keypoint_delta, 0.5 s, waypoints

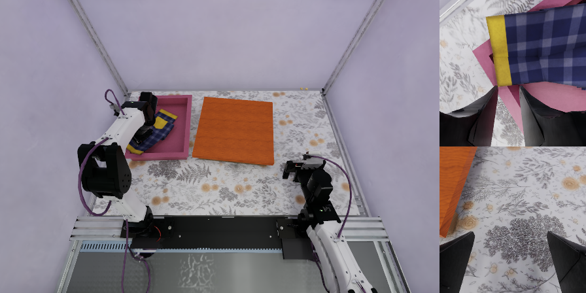R 318 757 357, 1 27 96, 100 -4 0, 90. L -358 721 450, -62 77 16, 49 23 84, 26. Camera 846, -1 86 51, 100 1 0

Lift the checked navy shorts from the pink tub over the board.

L485509510473489476485483472
